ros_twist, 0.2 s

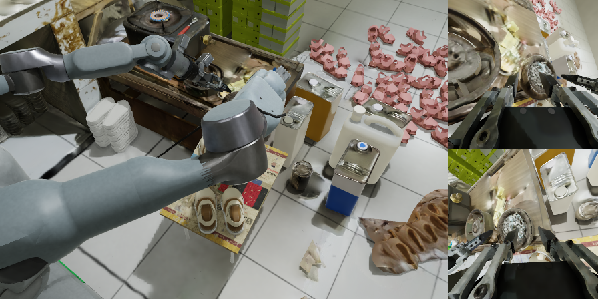R 749 -187 121, 49 35 -80, -8 -90 -43, 44. L 760 -57 122, 56 -46 -69, -12 -87 48, 43. Camera 5 -572 927, 52 35 -78, 56 -83 0

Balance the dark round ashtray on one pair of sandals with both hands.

right_twist: {linear: {x: 0.007, y: 0.007, z: -0.024}, angular: {x: -0.02, y: -0.01, z: 0.01}}
right_gripper: {position: 0.042}
left_twist: {linear: {x: 0.003, y: -0.003, z: -0.024}, angular: {x: 0.00, y: 0.00, z: 0.00}}
left_gripper: {position: 0.043}
